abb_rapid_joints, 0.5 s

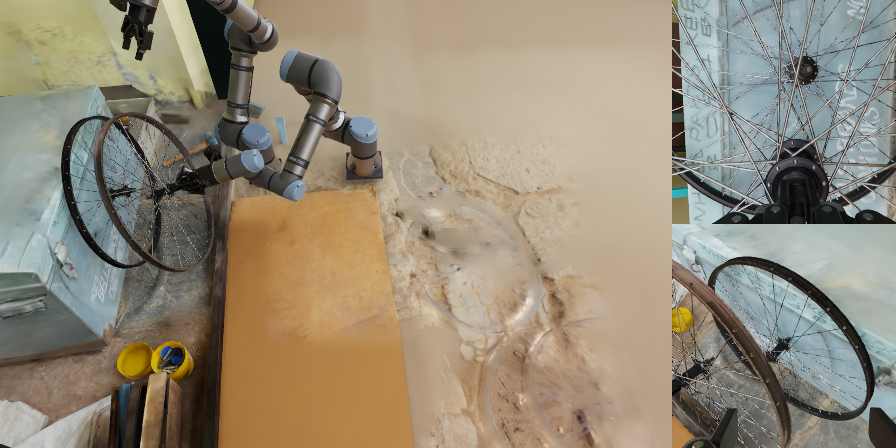R joints -122 -60 -68 -105 80 12, 133 -520 713, 42 -46 -78, -73 -68 1, 88. L joints -122 -114 -100 9 40 110, 411 -432 377, 8 -96 -28, -3 28 -96, 13. Camera 1477 205 1517, -61 -6 -79, 0 100 -7
T_ROB_R: MoveAbsJ [-122.2,-59.9,-68.2,-104.7,80.1,11.6], vmax, fine, tool0;
T_ROB_R: g_MoveTo 87.5;
T_ROB_L: MoveAbsJ [-122.2,-114.2,-100.2,8.7,40.2,109.6], vmax, fine, tool0;
T_ROB_L: g_MoveTo 13.5;

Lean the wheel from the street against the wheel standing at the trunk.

T_ROB_R: g_MoveTo 87.6;
T_ROB_L: MoveAbsJ [-129.5,-127.3,-91.3,16.2,46.1,105.3], vmax, fine, tool0;
T_ROB_L: g_MoveTo 0.0;
